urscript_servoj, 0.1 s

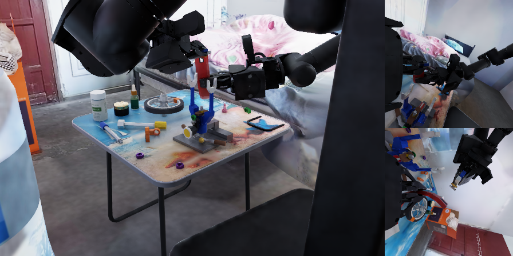R joints -9 -44 61 -88 -28 -25 -2, 414 -68 157, 68 72 -14, 73 -67 12, 7. L joints -27 40 -51 -94 -18 -35 -35, 387 -29 261, 5 -93 -36, -45 30 -84, 8. Camera -349 657 461, 69 -61 -40, -66 -75 0
servoj([-0.1637, -0.7686, 1.0708, -1.5414, -0.4963, -0.4379, -0.0398]) # right
rq_move(237) # right
servoj([-0.4759, 0.6992, -0.8963, -1.6370, -0.3073, -0.6187, -0.6090]) # left
rq_move(236) # left

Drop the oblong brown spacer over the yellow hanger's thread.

servoj([-0.1746, -0.7540, 1.0733, -1.4977, -0.4651, -0.4850, -0.0110]) # right
rq_move(255) # right
servoj([-0.4849, 0.6821, -0.9018, -1.6033, -0.3127, -0.6462, -0.5982]) # left
rq_move(255) # left
